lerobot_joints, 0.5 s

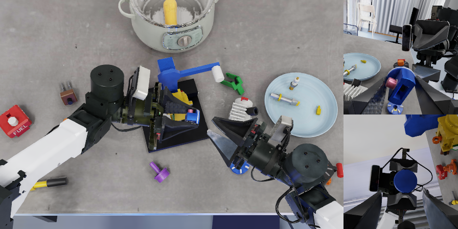R joints 25 59 19 43 -31 103, 261 -86 228, 57 82 0, -19 13 -97, 48. L joints -30 97 59 20 64 4, 288 -42 221, -10 -99 -12, -97 7 24, 35. Camera 2 6 878, 41 -1 -91, -2 -100 0
{"right_j1.pos": 24.7, "right_j2.pos": 58.7, "right_j3.pos": 18.5, "right_j4.pos": 42.7, "right_j5.pos": -31.4, "right_j6.pos": 103.1, "right_grip.pos": 55, "left_j1.pos": -29.9, "left_j2.pos": 96.5, "left_j3.pos": 59.1, "left_j4.pos": 19.5, "left_j5.pos": 64.2, "left_j6.pos": 4.0, "left_grip.pos": 39}

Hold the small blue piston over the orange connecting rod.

{"right_j1.pos": 24.7, "right_j2.pos": 58.7, "right_j3.pos": 18.5, "right_j4.pos": 42.7, "right_j5.pos": -31.4, "right_j6.pos": 103.1, "right_grip.pos": 56, "left_j1.pos": -30.2, "left_j2.pos": 96.4, "left_j3.pos": 59.3, "left_j4.pos": 20.9, "left_j5.pos": 65.4, "left_j6.pos": 4.3, "left_grip.pos": 0}
